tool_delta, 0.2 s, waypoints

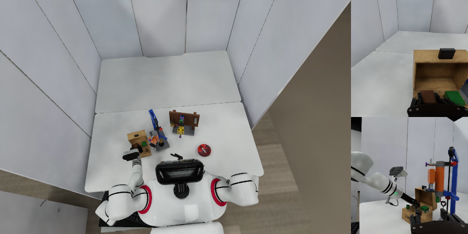R -54 1177 369, -90 0 44, 44 -6 89, 50. L -300 1255 485, -23 53 82, 96 0 27, 30. Camera 1326, -2 87 50, 100 2 0

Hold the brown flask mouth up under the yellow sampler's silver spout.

R499502499500500423500 L526500484501500499489
